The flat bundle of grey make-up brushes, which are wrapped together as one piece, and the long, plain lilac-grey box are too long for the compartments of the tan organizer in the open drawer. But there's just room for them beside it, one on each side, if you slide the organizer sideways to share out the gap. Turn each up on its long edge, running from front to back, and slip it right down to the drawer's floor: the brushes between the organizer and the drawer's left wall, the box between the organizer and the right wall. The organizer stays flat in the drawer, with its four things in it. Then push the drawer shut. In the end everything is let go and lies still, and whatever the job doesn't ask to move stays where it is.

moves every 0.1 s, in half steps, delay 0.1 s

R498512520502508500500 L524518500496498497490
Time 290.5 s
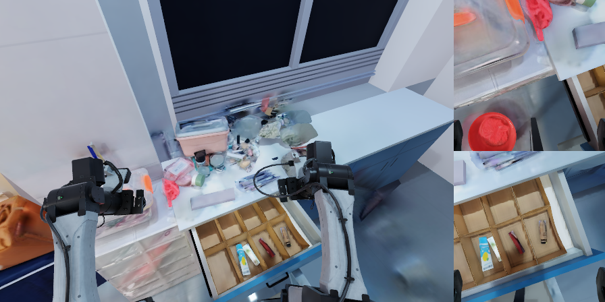C545 R553645345495590544600501510098 L419642333498588548600498507098

R499526540502518502500 L547538498493496493490
R498538559501526504500 L565552498492494490494
R497532548501522504500 L543532496497490493500
R499530553504526503500 L541526499499486492490
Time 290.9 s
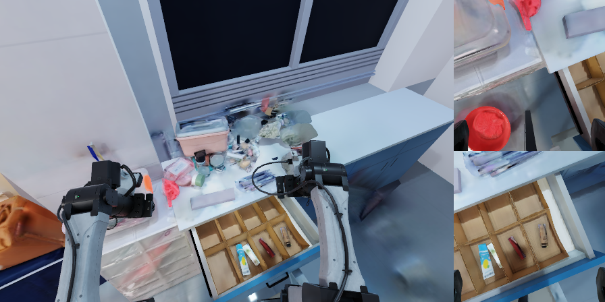C545 R552649351497590544600502502098 L429650332503591541600495504089

R500528555506528503500 L546530502499484492490
R499536563506532503500 L561544499494486491494
R501532549504526503500 L545532500497488491500
R501532551504526503500 L540530501497484491490
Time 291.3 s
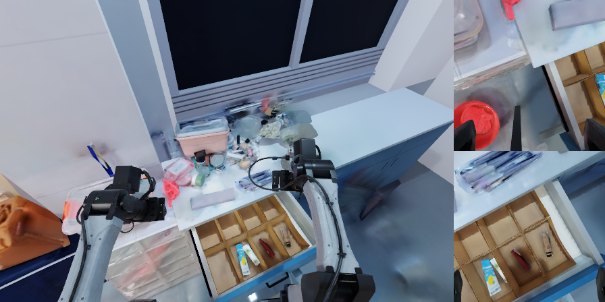C545 R552654359502589545599503490098 L438657332506592538599491506079

R500530555506528503500 L544534502497484491490
R499538565506532503500 L561544501496484491495
R497532548504526503500 L545530500497486491500
R499532549504526503500 L542530503497484491489
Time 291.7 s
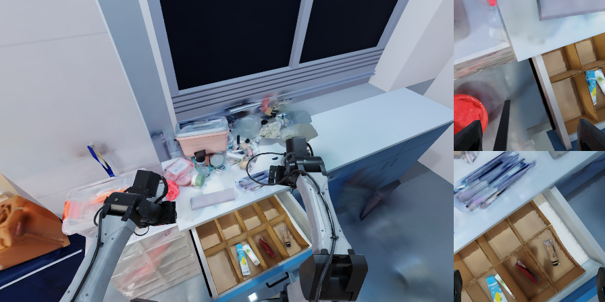C545 R552659367506589546598504479098 L447664331508594534599488510069

R501530551506528503500 L546536504496484491489
R499538561506532503500 L560550503492486490494
R499530549504526501500 L544540502493488493500
R499526551506526501500 L544540506493486493490
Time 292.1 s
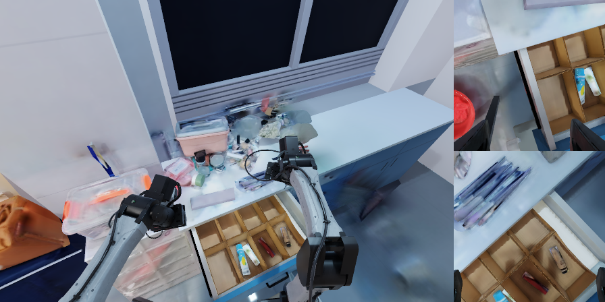C545 R551665374510589545594506467098 L456670331511594531598484514059

R500520555508528501500 L550542505494486491490
R500524565510532502500 L564554503492486490495
R501518553508526501500 L546544502493488493500
R501520551508526501500 L546542504494486491489
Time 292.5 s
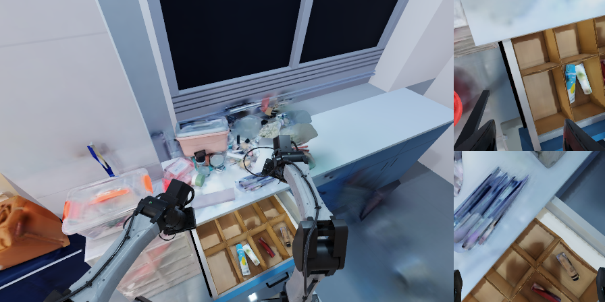C545 R551671382515588545590507456098 L464677331513595528597481518049

R500520555508528501500 L552542503494486491489
R499526565508532501500 L567554502490488488494
R499522551506526501500 L551544499492490490500
R500526547506526501500 L549544501492488490490
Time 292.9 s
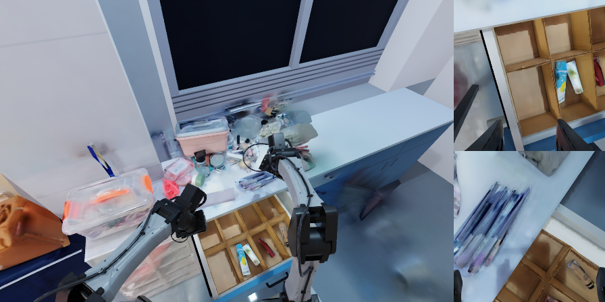C545 R551675390519588544584509446098 L473685331516596525595478522039

R501524549506530499500 L555544502492488488490
R499528563508532499500 L567558500488490488495
R500526547506526499500 L547546498489490492500
R500532543504526501500 L541550497490490490490
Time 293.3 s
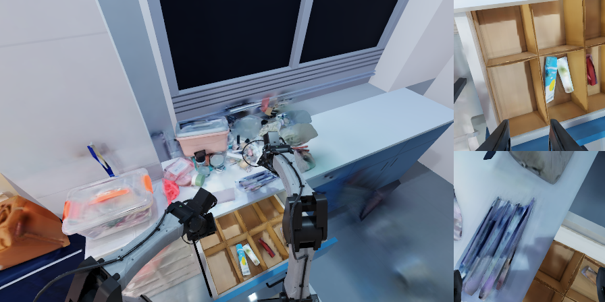C545 R550680398523587543576511436098 L481692331519596521593476527029

R502530547504530501500 L541556497492488488490
R500532559506532499500 L546572494488490488494
R498546555502534500500 L542584491486490487490
R500552547498534500500 L536584494488490486490
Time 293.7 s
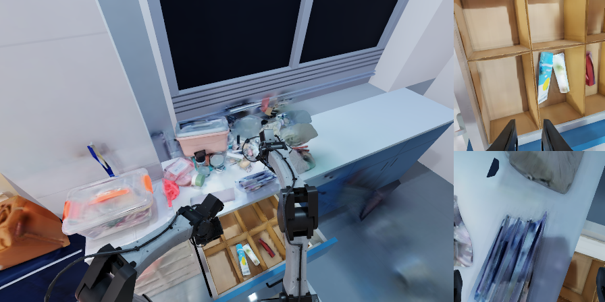C545 R550685408527585544567516428098 L486702330523596517591473532015

R502550547498536500500 L531586495490490486495
R504536525496528497500 L525556498494492489500
R504538513494524497500 L524552500496494489500
R503540507491522496500 L522548502496494489500
